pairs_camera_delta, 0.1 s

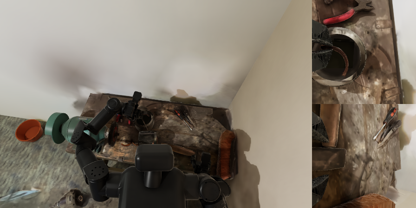R 292 348 1243, 17 -22 96, 97 19 -13, 64. L -120 89 1330, 12 23 97, 95 25 -18, 8. Camera 1297, -1 -54 -84

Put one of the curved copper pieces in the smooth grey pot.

R: position x=+0 y=+0 z=+0 grip=+1 | L: position x=+0 y=+16 z=+25 rotation rx=-0.6 ry=-0.4 rz=-0.1 grip=-8
